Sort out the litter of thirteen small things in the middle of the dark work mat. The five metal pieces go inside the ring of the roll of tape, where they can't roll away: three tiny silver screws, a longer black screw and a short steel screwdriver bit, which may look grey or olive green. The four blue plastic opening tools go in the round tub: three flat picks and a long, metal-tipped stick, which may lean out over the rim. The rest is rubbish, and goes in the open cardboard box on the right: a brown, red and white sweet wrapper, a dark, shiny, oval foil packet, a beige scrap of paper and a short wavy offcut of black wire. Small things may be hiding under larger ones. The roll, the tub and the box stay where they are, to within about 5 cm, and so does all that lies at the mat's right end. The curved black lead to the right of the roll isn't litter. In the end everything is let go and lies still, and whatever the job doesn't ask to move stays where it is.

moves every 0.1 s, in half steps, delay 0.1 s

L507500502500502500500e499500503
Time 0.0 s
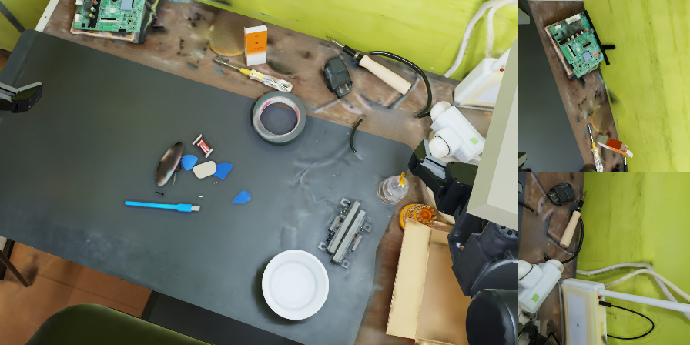C575 R572667302517559579598500479107e551662191 L410667338553559560575501434107e392658228

L529496508503510503500e501500513
L558492517507522506500e501502525
L587490521510534509500e502502538
L611490518511544513500e501500547
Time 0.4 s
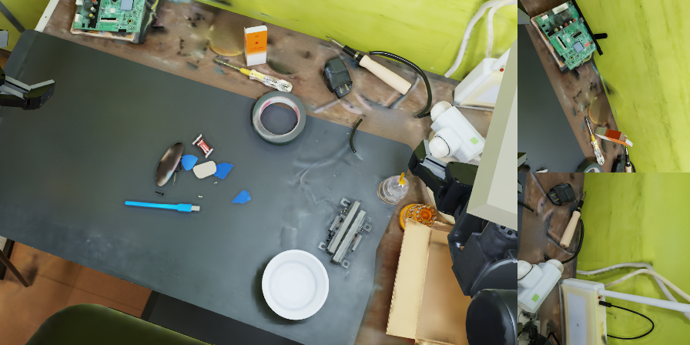C575 R572667302517559579598500479107e551662191 L417666340558559556567505426107e392658231

L630492511513552517500e500498556
L641494500516560520500e500496562
L644502486516564526500e501492566
L641512472516568530500e502488568
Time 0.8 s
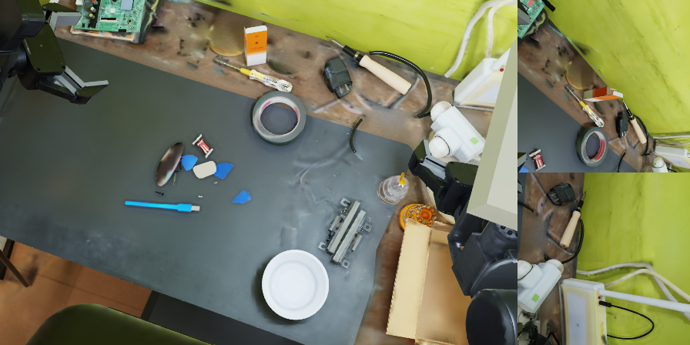C575 R572667302517559579598500479107e551662191 L443665341568563538533520408107e392657242

L631524457515572535500e501484570
L611538447516572541500e500482568
L588550439515572546500e501478564
L561558436516570547500e499476560
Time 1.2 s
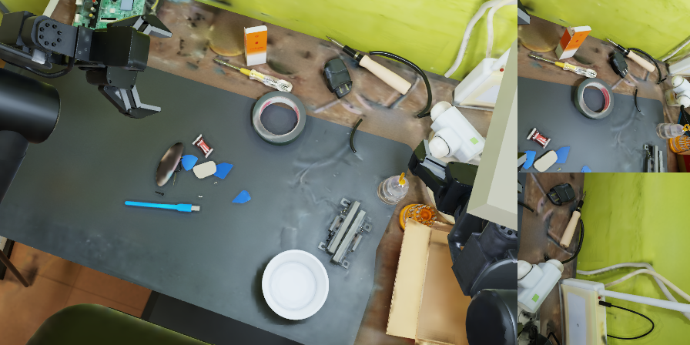C575 R572667302517559579598500479107e551662191 L467671331561578512477532408107e392654255

L532564439515566550500e495474553
L508568443513560551500e495472549
L489566453510554550500e495474543
L473560463509548546500e495476536
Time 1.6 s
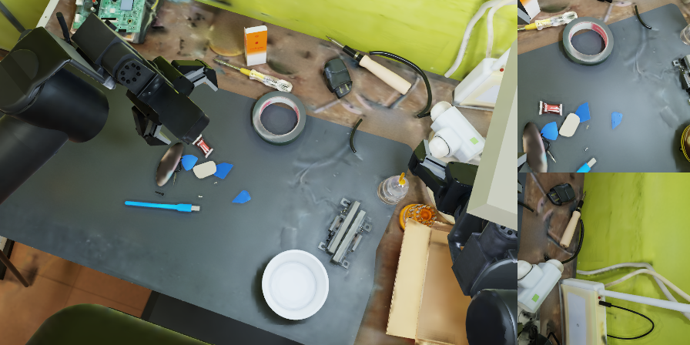C575 R572667302517559579598500479107e551662191 L472685319532595499429523433107e391649265

L465550475509540540500e494478530
L463540482506532534500e493480522
L470528488505522526500e496486517
L481516494504512516500e497490510
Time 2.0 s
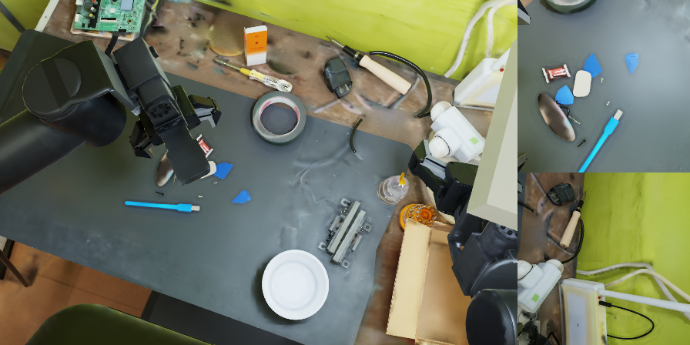C575 R572667302517559579598500479107e551662191 L466694314505600499410504456107e391645271

L491506499500506506500e498496505
hold
hold
hold
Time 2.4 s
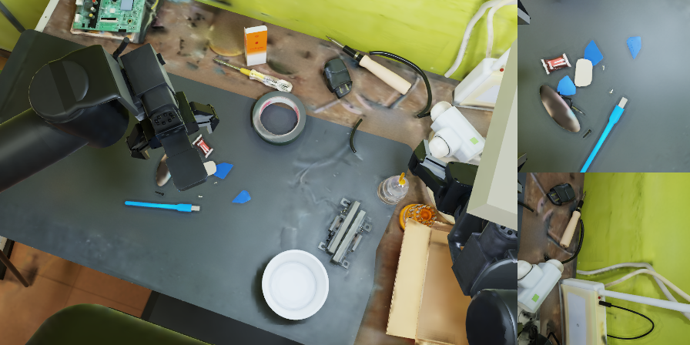C575 R572667302517559579598500479107e551662191 L464696313500600500409500460107e390645272

hold
L500506496500496500500e502504495
L507524485501486502500e508518482
L515546466499472503500e516534464
L523562447498462501500e523544448
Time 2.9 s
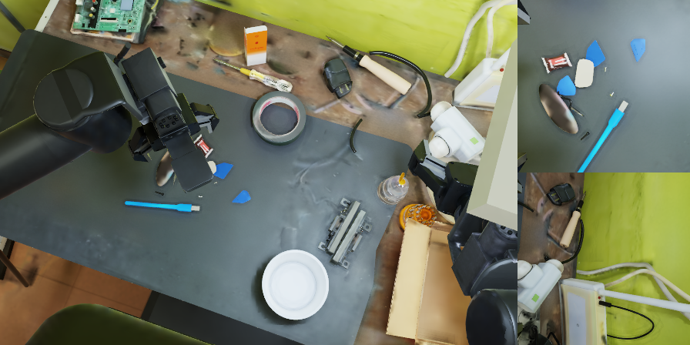C575 R572667302517559579598500479107e551662191 L465698313499600501412500452107e391647269

L523566436497458499500e525548437
L523560431497458497500e528546432
L520548435497458499500e525538435
L515536443499466498500e520528445
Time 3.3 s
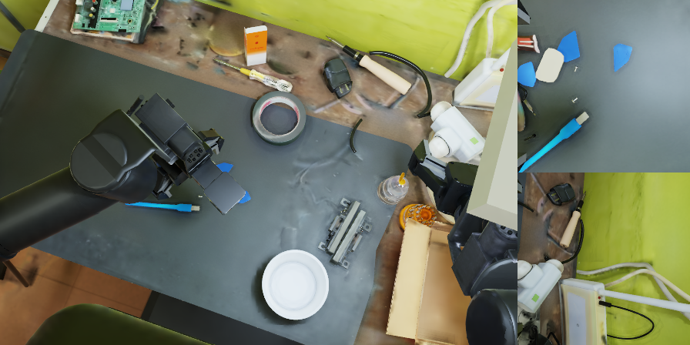C575 R572667302517559579598500479107e551662191 L468710303499600501431500427107e396655258

L510522460499480496500e511516462
L506510481497492499500e504508481
L502502495
hold
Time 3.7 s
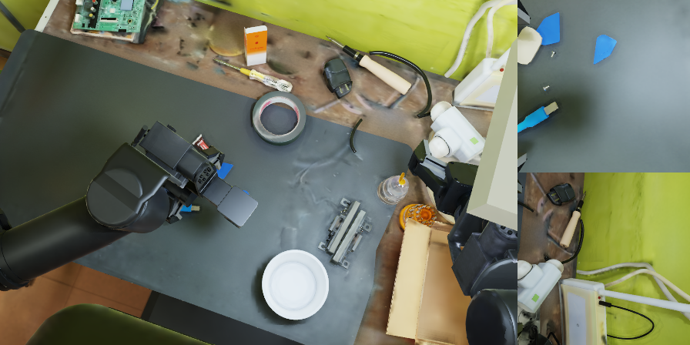C575 R572667302517559579598500479107e551662191 L470714296500600500441500419107e399658252

hold
hold
L500502500502500499460
L500504500502500499460
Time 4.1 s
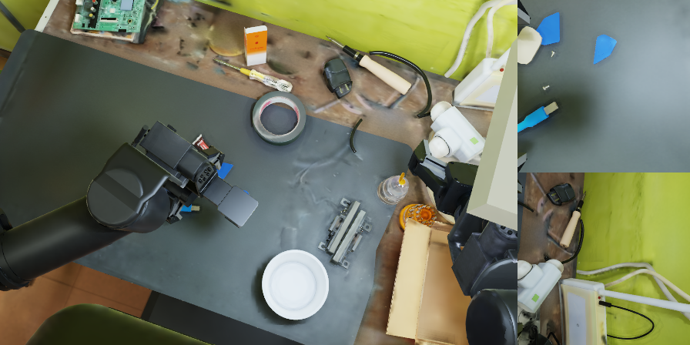C575 R572667302517559579598500479107e551662191 L470714296500600500441500419099e399658252

L499504498500500500460
L499506498500500500460
L499506498500500500460e492492518
L501506497498500501463e491490521
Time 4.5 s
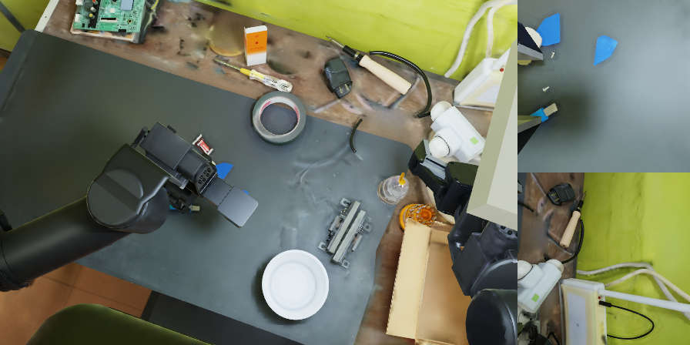C575 R572667302517559579598500479107e551662191 L470714296500600500441500419047e399658252

L501504502500502500478
L501504502500500500490
L498508501
L500510500e494492513
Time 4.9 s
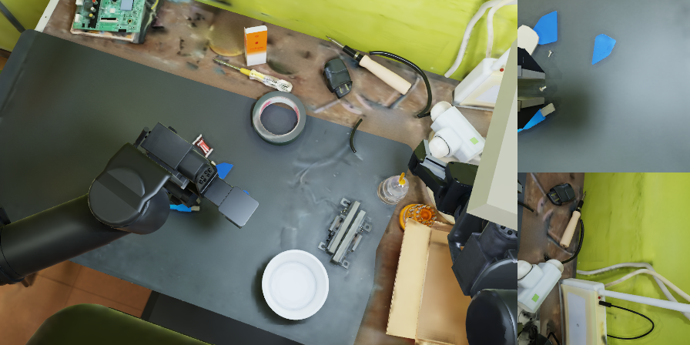C575 R572667302517559579598500479107e551662191 L470715296500600500442500419018e398657254

L502510499e491492516
L498510501
L498510501
L498510501
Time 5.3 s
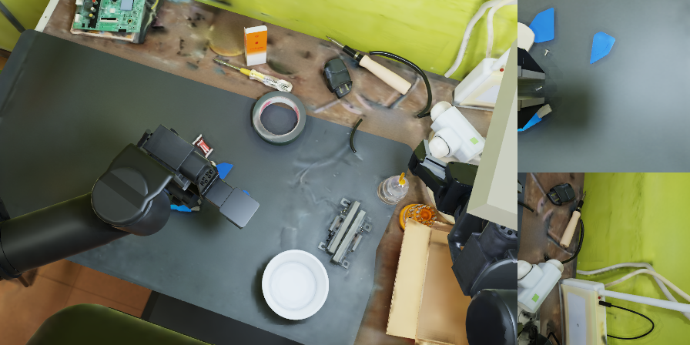C575 R572667302517559579598500479107e551662191 L470717296500600500442500419018e397656256

L499512498
L499508498e494492513
L500508496e493492515
L499508503
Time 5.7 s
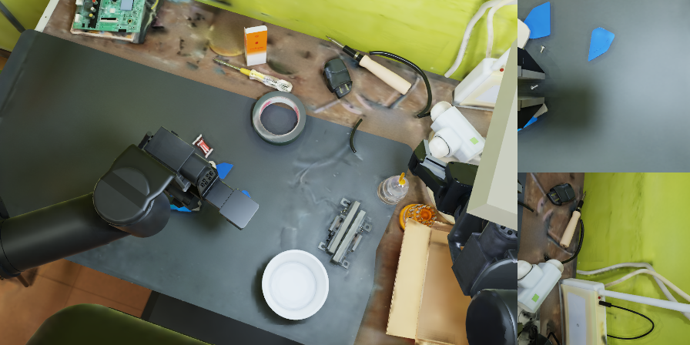C575 R572667302517559579598500479107e551662191 L470719296500600500442500419018e397656257

L500508500
L498504501
hold
hold
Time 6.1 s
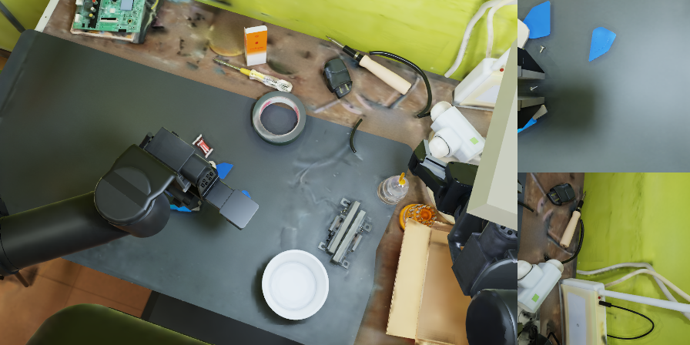C575 R572667302517559579598500479107e551662191 L470720296500600500442500419018e397656258

hold
L500504500
L500506500
L499504498
L499504498
L499504498
L499504498
L499504498
L499504498
L499504498
L499504496
L499504496
L499504496
L499504496
L499504498
L499504498
L499502496
L499500496
L499500496500500500482
L499500496500500500482
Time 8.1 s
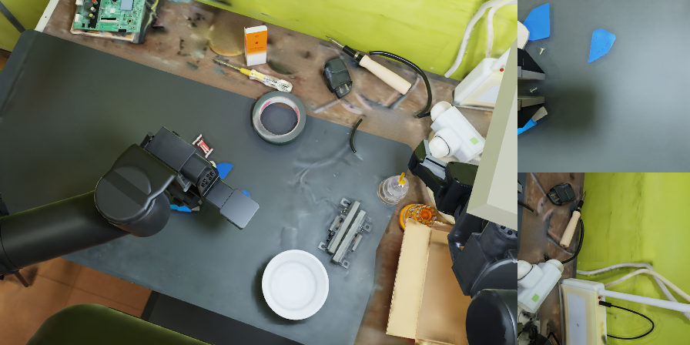C575 R572667302517559579598500479107e551662191 L470720297500600500441500419013e397656258

L497502499500500500491
hold
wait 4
L497488499
L497478499
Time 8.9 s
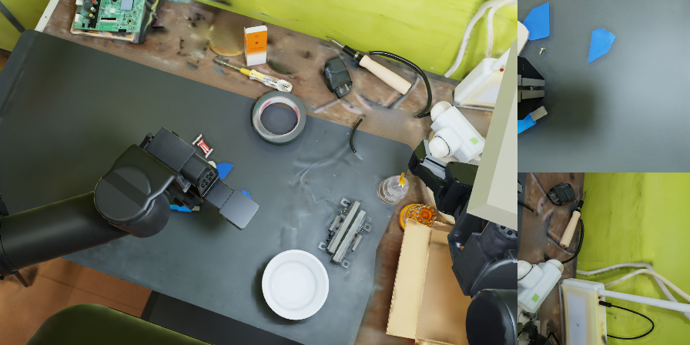C575 R572667302517559579598500479107e551662191 L470720296500600500441500419005e397655258

L501480502
L501478504e493488522
L501472504e491484527
L501466504
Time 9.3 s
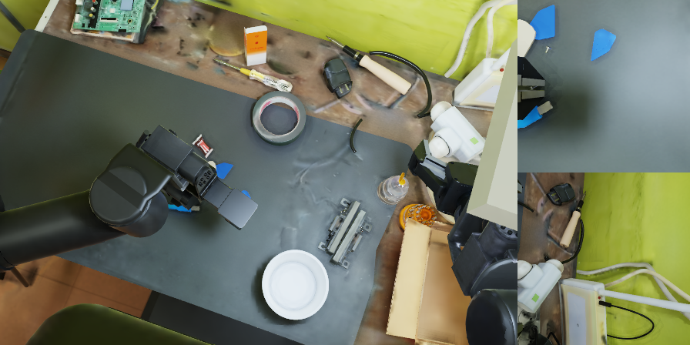C575 R572667302517559579598500479107e551662191 L470716296500600500442500419005e395654259

L503466503
L503466503
L502478506
L501490504e494488519
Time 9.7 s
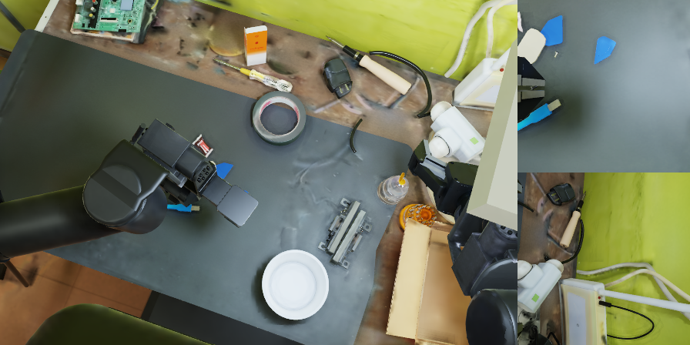C575 R572667302517559579598500479107e551662191 L470710296500600500441500419005e394652262

L501496504e496490519
L501496504
L503496501
L501496502
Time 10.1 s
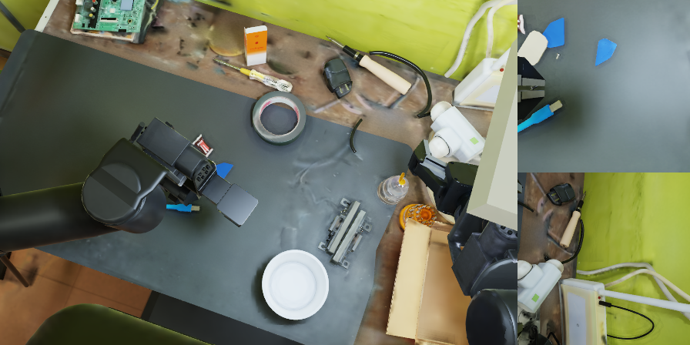C575 R572667302517559579598500479107e551662191 L470710296500600500441500419005e394651264

hold
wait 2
L508500510
L517500517
L523498521
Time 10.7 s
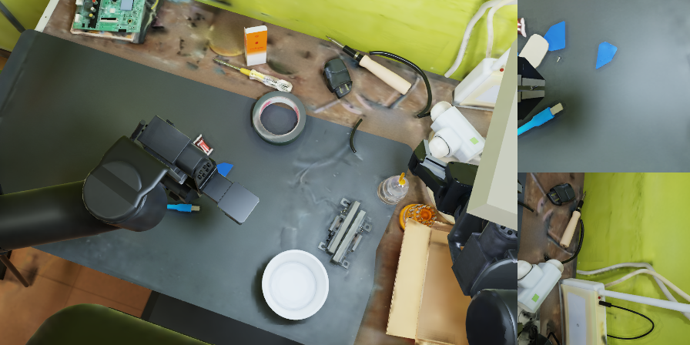C575 R572667302517559579598500479107e551662191 L471710297500600500442500419005e395651265

L523498521e520492531
L519500516e514488531
L516500520
L518500519
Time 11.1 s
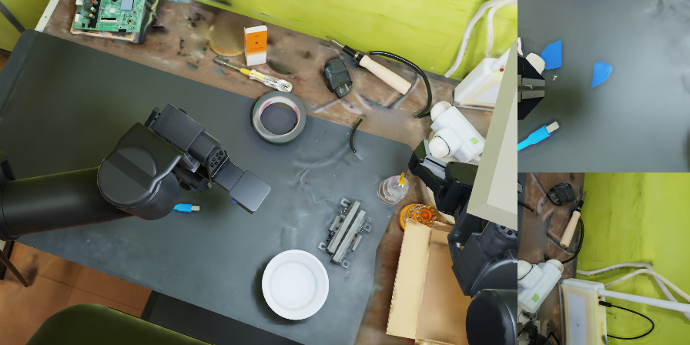C575 R572667302517559579598500479107e551662191 L475709302500600500442500419005e399651270

L522500519
L522500519
L519500516e518486530
L519498516e516484532
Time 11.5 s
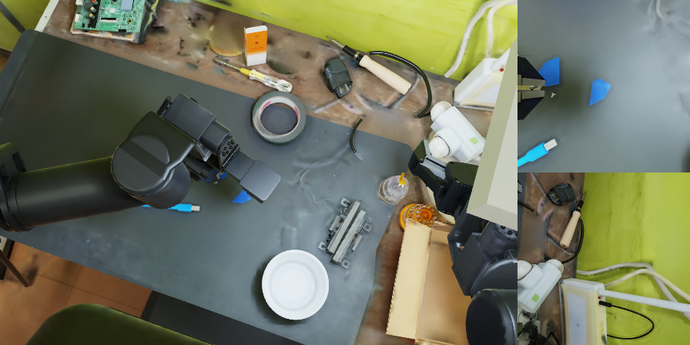C575 R572667302517559579598500479107e551662191 L479709305501600500442500419005e403650273

L517498523
L521500522
L522500519
L519500516e517488523
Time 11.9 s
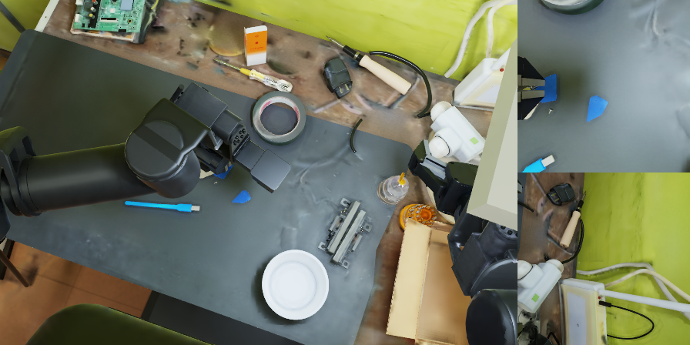C575 R572667302517559579598500479107e551662191 L483709309500600500442500419005e407648278

L519500516e518484525
L519498521
L521498522
L523500521
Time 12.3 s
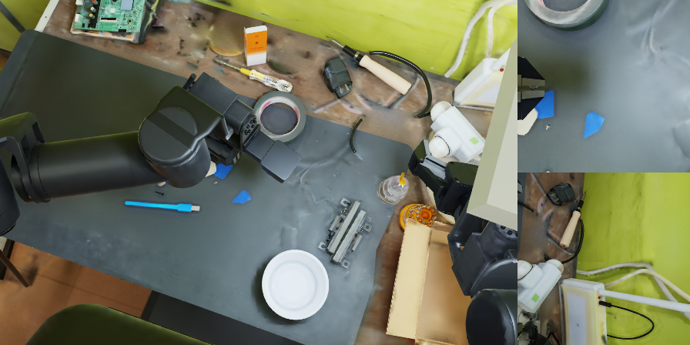C575 R572667302517559579598500479107e551662191 L486709313500600500442500419005e410647281

L519500516
L519500516e519486521
L520500520e522482524
L522496524
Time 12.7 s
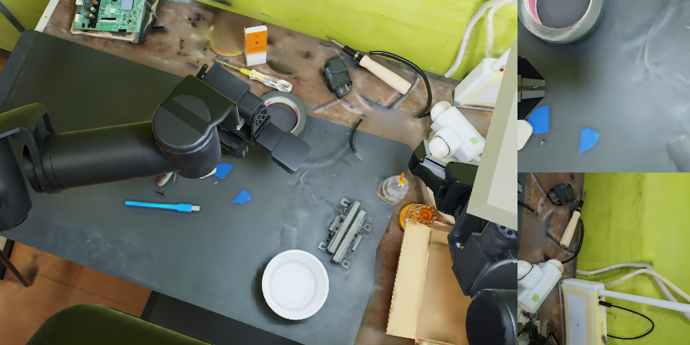C575 R572667302517559579598500479107e551662191 L490709316500600500442500419005e415645283

L523498521
L519500516
L517500517
L520500518
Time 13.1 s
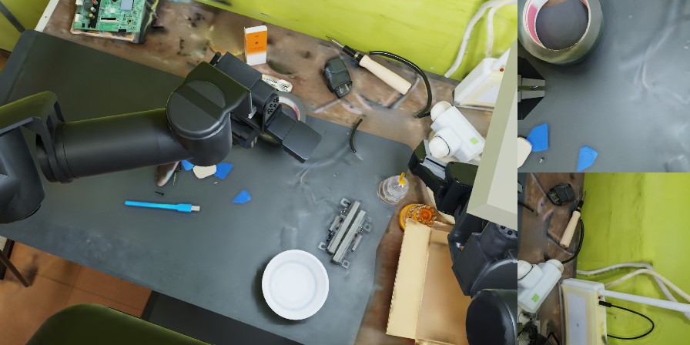C575 R572667302517559579598500479107e551662191 L494709320500600500442500419005e419643286

L523498521
L523498521e526482518
L516498515e517484517
L513500517
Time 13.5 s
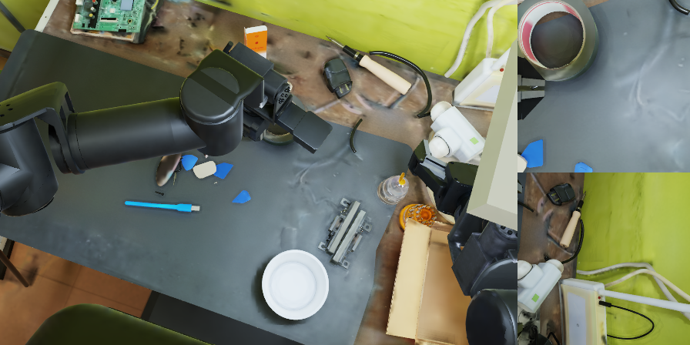C575 R572667302517559579598500479107e551662191 L498708324501600500442500419005e424642288

L517504517
L522504519
L522502519
L520504520
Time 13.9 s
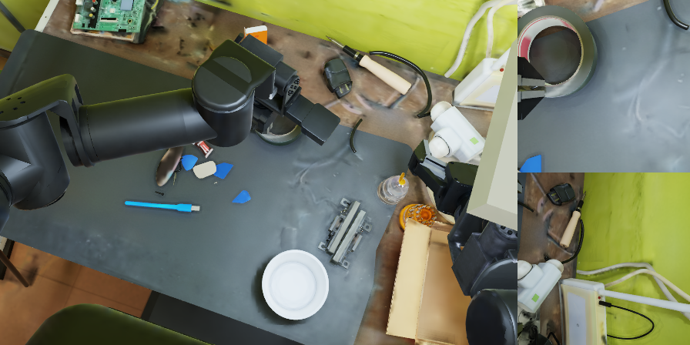C575 R572667302517559579598500479107e551662191 L502709327500600500442500419005e428640289

L520508520
L520510520
L516506515
L514510514
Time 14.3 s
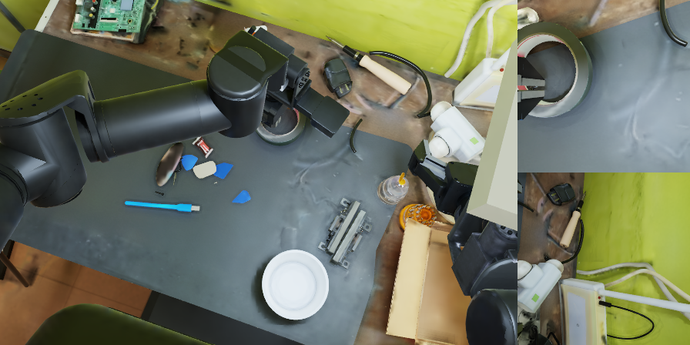C575 R572667302517559579598500479107e551662191 L505711331500600500441500419005e434639290

L514518514
L514520514
L510514509
L507514506
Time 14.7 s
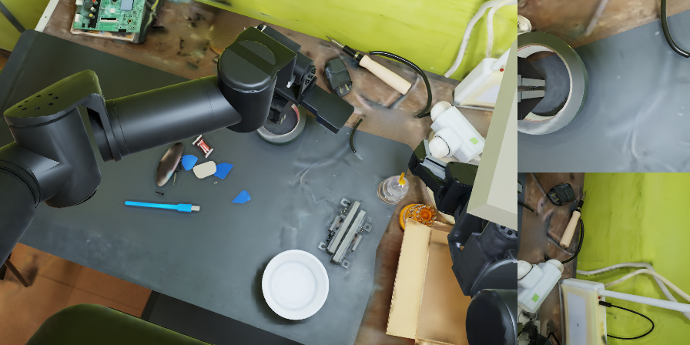C575 R572667302517559579598500479107e551662191 L508714334500600500441500419005e439638290

L505518502e512492504
L503518501e510492505
L501514504
L502508499500502500514
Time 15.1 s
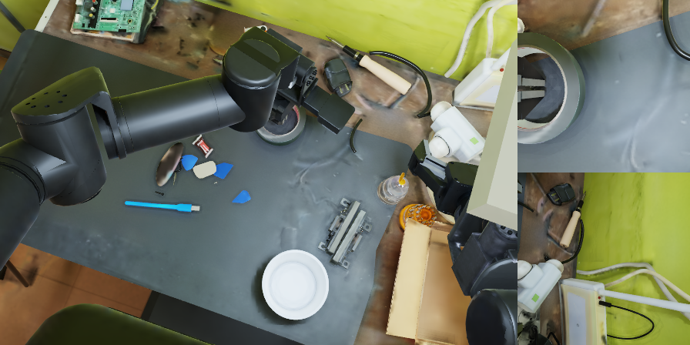C575 R572667302517559579598500479107e551662191 L509717334500600500442500419004e440638290

L502500499500502500510
L500488500500500500507
L500476500
L500470500
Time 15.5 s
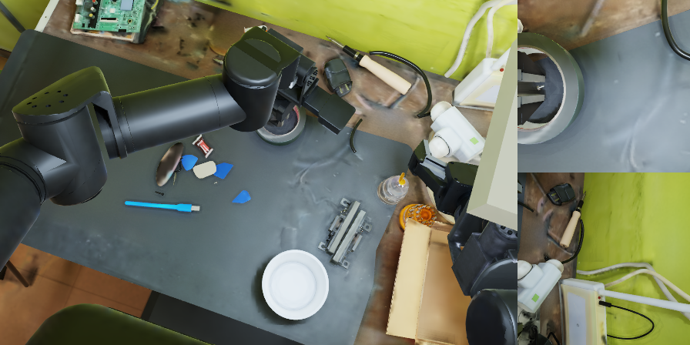C575 R572667302517559579598500479107e551662191 L509716334500600500441500419013e440637290

L501474502
L499478503500500500533
L499480503500500500533
L501486502500500500523
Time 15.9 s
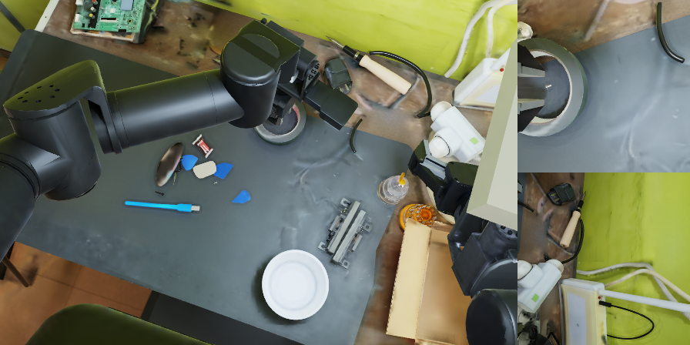C575 R572667302517559579598500479107e551662191 L509711334500600500441500419031e439636291

L501494502500500500507
hold
hold
hold
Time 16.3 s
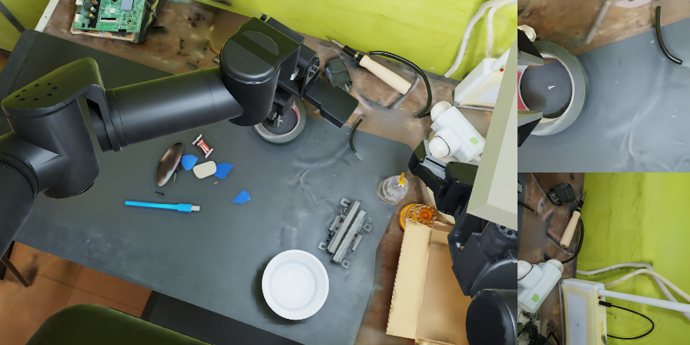C575 R572667302517559579598500479107e551662191 L509710334500600500441500419045e438636292

L499500498503502501500e496500501
L495500491504508500500e484500504
L488500479507516502500e466500506
L479504461509522501500e452498508
L474508442507528502500e441498507
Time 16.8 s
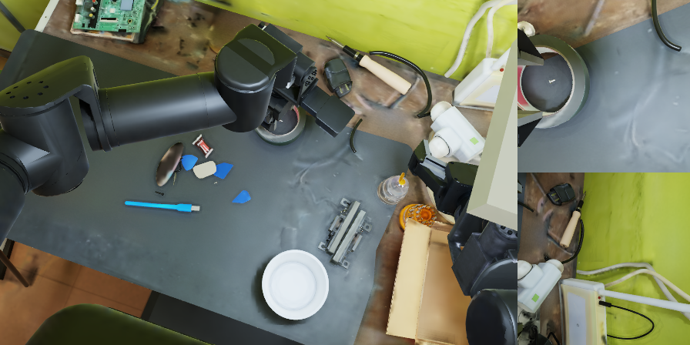C575 R572667302517559579598500479107e551662191 L507710331500600503436503423045e434636293

L461514421503532503500e434496506
L453516404501532502500e429492504
L446518392496530501500e428490502
L444514391494528502500e435490499
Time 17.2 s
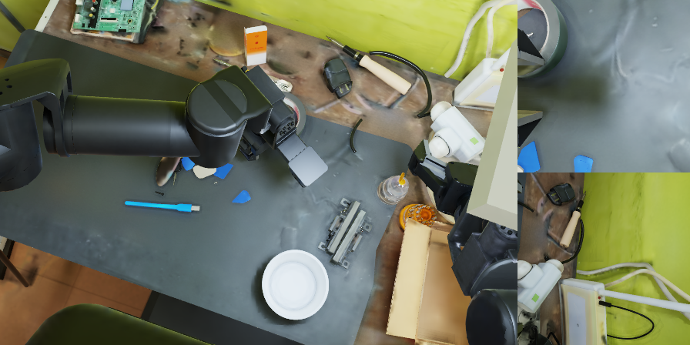C575 R572667302517559579598500479107e551662191 L500712315501600505421504439045e421635294

L447510400492524501500e444490498
L456508418492518501500e456490497
L472504449494510502500e473494497
L487502477e489498500
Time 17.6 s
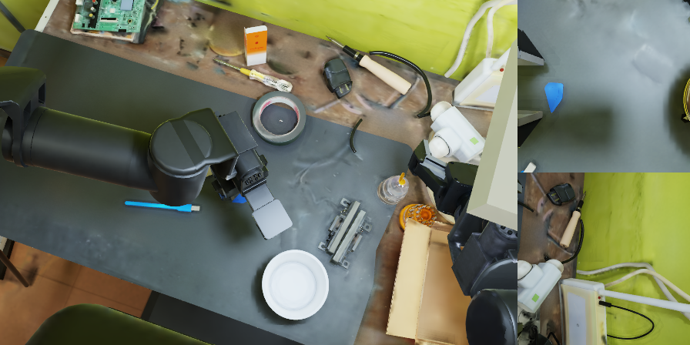C575 R572667302517559579598500479107e551662191 L490714298500600500413500451045e411633293

L496500495
hold
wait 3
L499514498500504500500
L500526500500506500500
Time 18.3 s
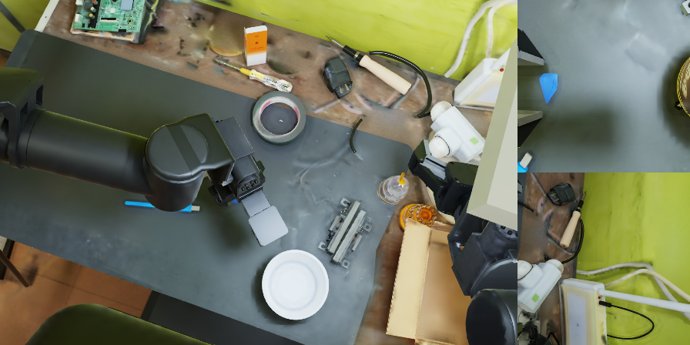C575 R572667302517559579598500479107e551662191 L489714296500600500412500452045e410633293

L499530498500506500500
L499530496500506500500
L499520496
L499512496
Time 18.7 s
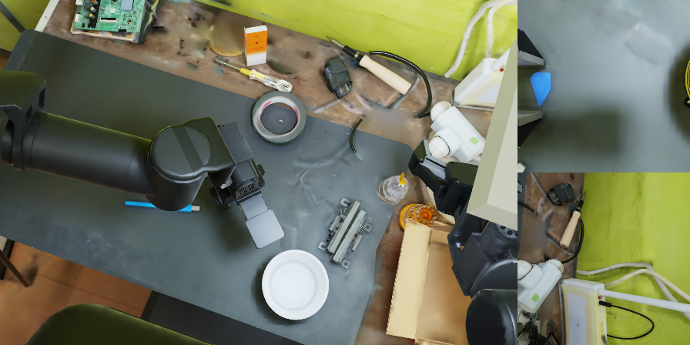C575 R572667302517559579598500479107e551662191 L489719296500600500411500455045e410633293

L501510497
L501508497498502501495
L501504497498502501495
L501502497500500500492
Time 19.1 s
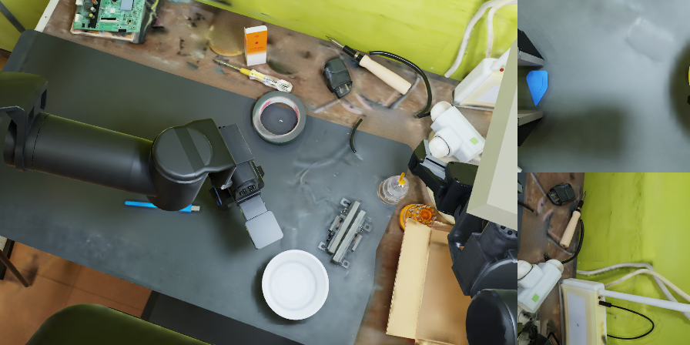C575 R572667302517559579598500479107e551662191 L489720296500600500410500456043e411634293

L501500497500500500492
L501500497500500500492
L501502497500500500492
L501502497500500500492
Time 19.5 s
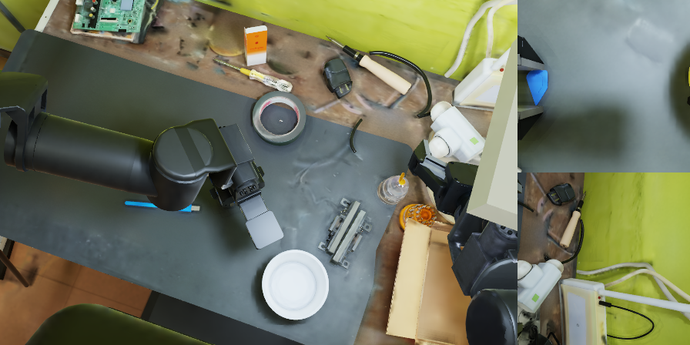C575 R572667302517559579598500479107e551662191 L489720296500600500410500456035e411634293

L499502498500500500495
L499502498500500500495
L499490498500500500506
L499478498
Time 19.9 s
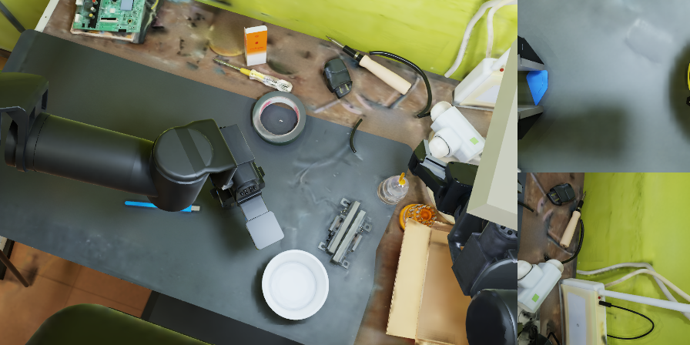C575 R572667302517559579598500479107e551662191 L489720296500600500410500456035e411634293

L499480503
L501478508
L501472508
L503466507
